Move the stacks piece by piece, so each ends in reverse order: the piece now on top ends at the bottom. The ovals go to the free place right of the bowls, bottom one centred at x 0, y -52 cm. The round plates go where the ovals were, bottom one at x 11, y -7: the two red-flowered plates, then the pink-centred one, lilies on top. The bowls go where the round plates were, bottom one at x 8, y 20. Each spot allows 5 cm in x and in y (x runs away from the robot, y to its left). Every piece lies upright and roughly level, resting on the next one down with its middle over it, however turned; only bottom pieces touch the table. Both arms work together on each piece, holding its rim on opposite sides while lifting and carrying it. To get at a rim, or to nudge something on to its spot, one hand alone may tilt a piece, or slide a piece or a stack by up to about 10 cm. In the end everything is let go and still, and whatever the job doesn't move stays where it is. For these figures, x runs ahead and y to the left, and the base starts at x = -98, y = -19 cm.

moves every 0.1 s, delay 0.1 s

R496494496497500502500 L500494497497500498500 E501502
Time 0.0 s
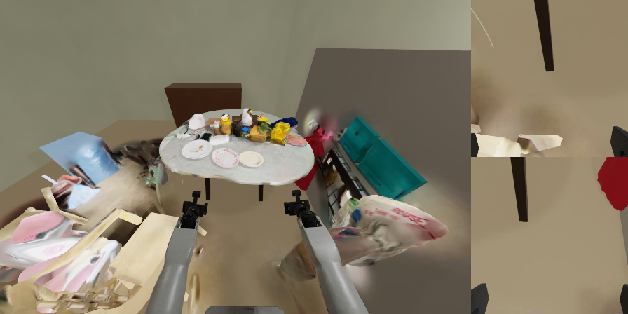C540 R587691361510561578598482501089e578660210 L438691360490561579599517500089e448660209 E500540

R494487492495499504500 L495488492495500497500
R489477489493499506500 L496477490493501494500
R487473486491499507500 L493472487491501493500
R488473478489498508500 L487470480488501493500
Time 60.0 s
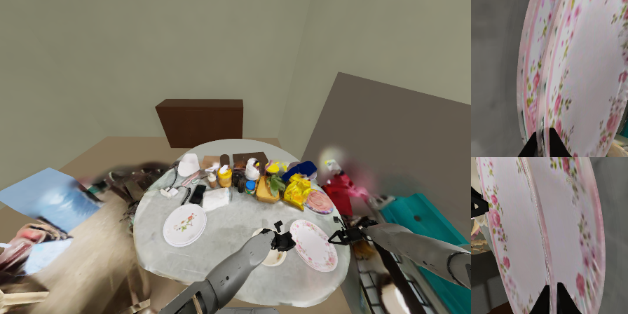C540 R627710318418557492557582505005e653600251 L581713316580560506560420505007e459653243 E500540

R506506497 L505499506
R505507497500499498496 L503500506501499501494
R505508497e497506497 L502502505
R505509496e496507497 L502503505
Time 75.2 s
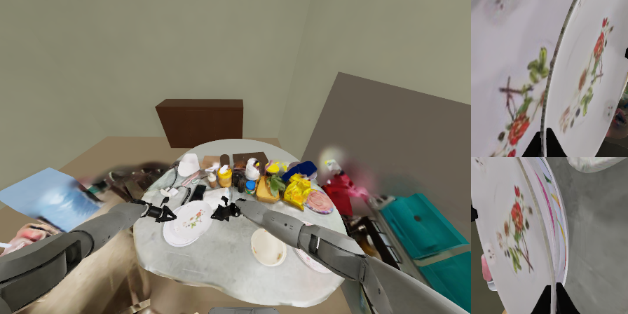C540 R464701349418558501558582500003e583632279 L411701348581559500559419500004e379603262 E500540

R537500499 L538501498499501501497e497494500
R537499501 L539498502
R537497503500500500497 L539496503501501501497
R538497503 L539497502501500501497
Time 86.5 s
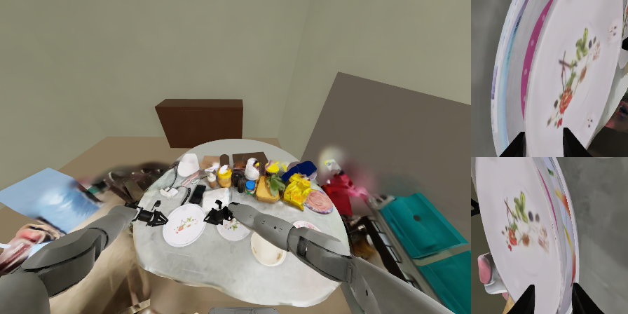C540 R450707345419559500559581500025e570634279 L392707343581558499558419500025e388609268 E500540

R493501499 L502500501
R495502500 L505501501
R496502500 L505501500
R496502500 L504502500
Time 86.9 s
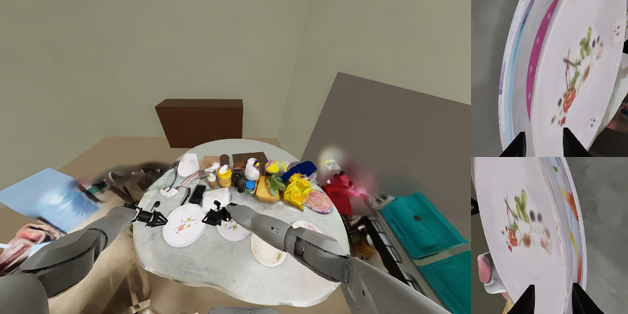C540 R448708344419559500559581500025e568634279 L393708343581559499559419500025e388610268 E500540

R495501500 L504501500
R496501500 L504500500
R497499500 L504500500
R497499501501500500490 L504499500501500500494
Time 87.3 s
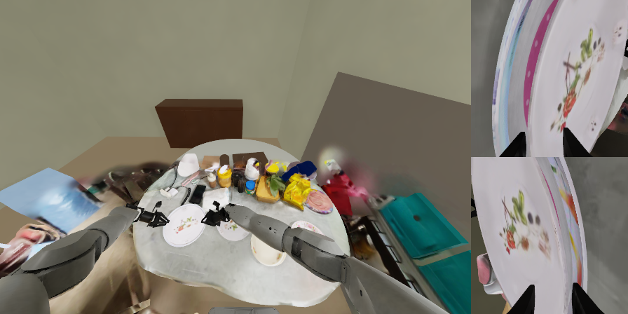C540 R447709344419559500559581500025e566634279 L395709344581558499558419500025e388610268 E500540

R498500501501500500490 L502500500501500500494
R498500500500500500494 L500499499
R496498500 L501499500
R497498500500500501486 L501498500500500500481
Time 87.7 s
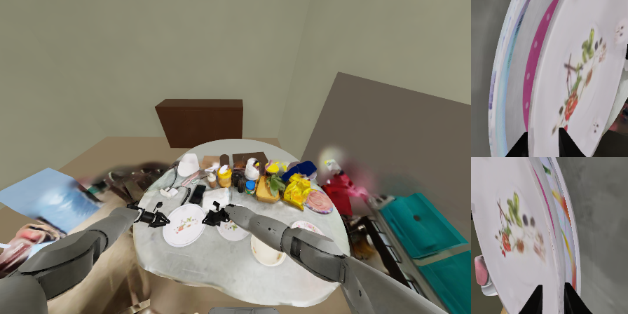C540 R447711345419559500559581500014e566634279 L395710343581559499559419500019e387610267 E500540

R496497499500500501486 L501498501500500500481
R496495498e501496504 L503496501500500499494
R496496498e501496504 L503496502
R497496498 L503497502
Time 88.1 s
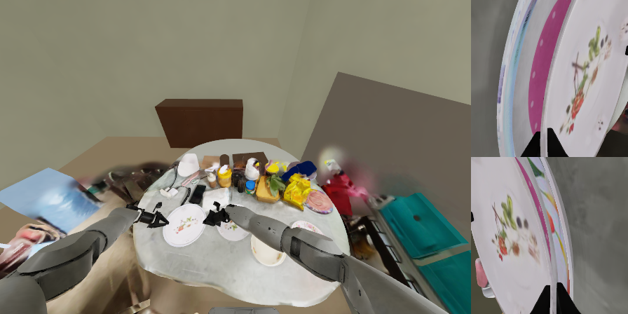C540 R447711345419559501559581499004e566634280 L395710343580560499560420500005e387610267 E500540

R497496499 L503497501
R497492498 L503493501
R497487498 L502489501
R497482499 L502485500
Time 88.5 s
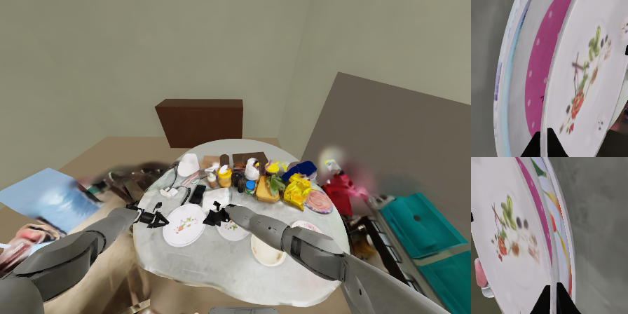C540 R448710345420560501560580499004e567634280 L395709342580559499559420500005e385608266 E500540

R497481499 L502482501
R497486499 L501487502
R497491500 L502493502
R498496500 L503497502
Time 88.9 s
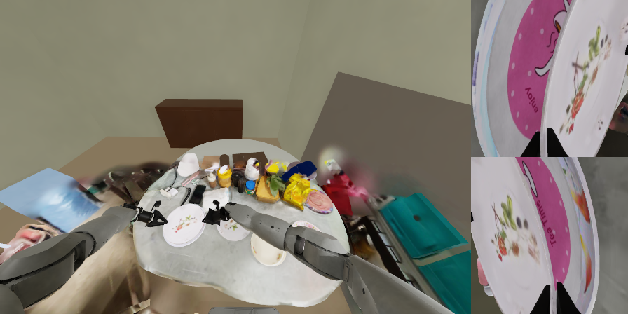C540 R447706345420560501560580500004e569633280 L394705342580559499559420500005e381605263 E500540

R498496499 L503498502
R498496499 L503498502
R498496499 L503498502
R498496500 L503498502
R498497500 L502498502
R498497499 L502498501
R498498499 L502498500
R501496498500500502496 L504497500500500498496
R504494498500500503496 L506495501500500497496
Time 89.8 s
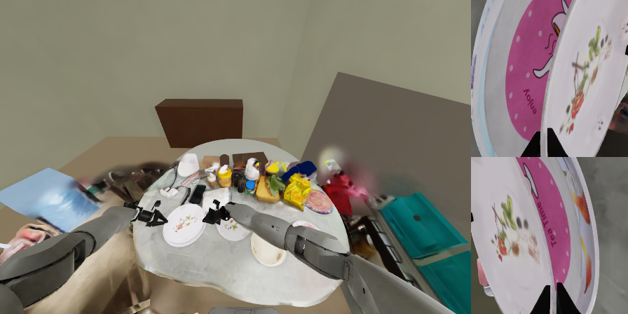C540 R448706345420559501559580500004e571633280 L395705342581559499559419500005e381605263 E500540

R518494500499500503496 L519494502500500497496
R530496501 L530496503
R537498501 L538496503
R538498501 L538498501
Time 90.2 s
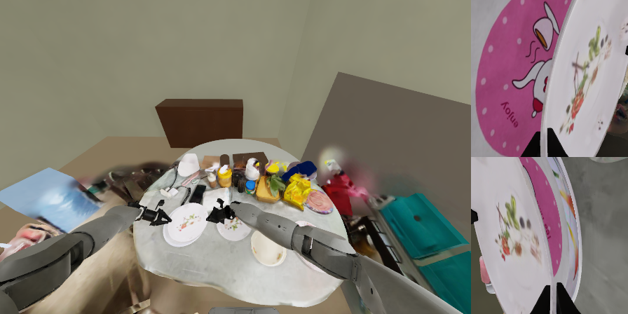C540 R457704347419558502558581501004e578633280 L405704344581558499558419500005e380605262 E500540

R537498500e529501491 L537498500
R537499500e528500490 L537498500
R536500498 L538499501e499496501
R537500499 L538499501e500496503
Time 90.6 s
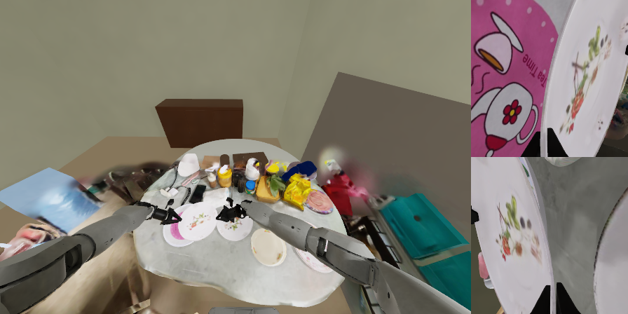C540 R472704348419558501558581500004e589632277 L419704345582558499558418501005e379605261 E500540

R537499500 L537495505
R537498502500500500497 L537496505
R538499501 L539498504501500500496
R539499501 L540499503
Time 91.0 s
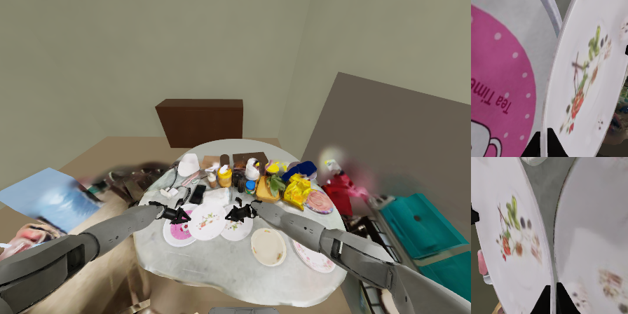C540 R486704348418558502558582500004e600630275 L433704346581558499558419501005e380605261 E500540

R539499501 L540499503
R538499502 L540499503e506499510
R538499501 L540499503e506497512
R537498501500500499497e525485499 L539495508
